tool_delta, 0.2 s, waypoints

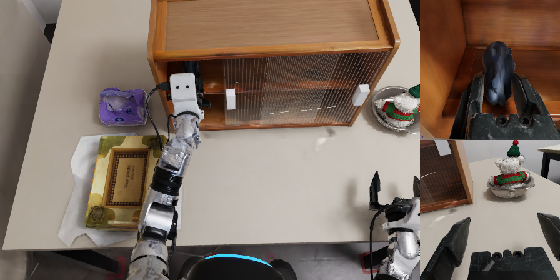R 375 799 291, 15 5 99, 99 2 -15, 81. L -85 671 503, 2 12 99, 100 -2 -1, 31. Camera 860, -5 89 45, 100 6 0

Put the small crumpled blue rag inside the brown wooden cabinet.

R500500500500500500501 L499510506498503502469
